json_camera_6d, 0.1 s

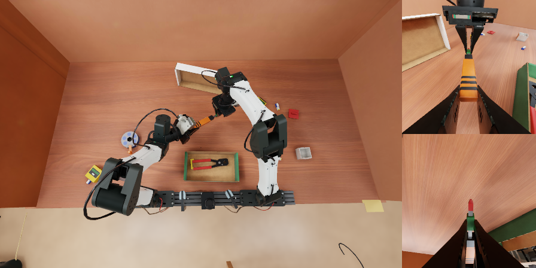R 85 -98 864, -20 39 90, 53 82 -24, 11. L -27 -35 835, 77 -30 56, 51 82 -27, 26. Camera 878, 0 -30 -95
{"right": {"position": [0.085, -0.098, 0.864], "rotation": [0.828, -0.426, 0.366, 0.526, 0.816, -0.240], "gripper": 0.011}, "left": {"position": [-0.027, -0.035, 0.835], "rotation": [0.372, -0.491, -0.788, 0.513, 0.816, -0.267], "gripper": 0.026}}

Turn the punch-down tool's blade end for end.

{"right": {"position": [0.094, -0.102, 0.867], "rotation": [0.603, -0.688, 0.403, 0.779, 0.617, -0.112], "gripper": 0.000}, "left": {"position": [-0.027, -0.040, 0.830], "rotation": [0.367, -0.469, -0.803, 0.507, 0.825, -0.250], "gripper": 0.000}}
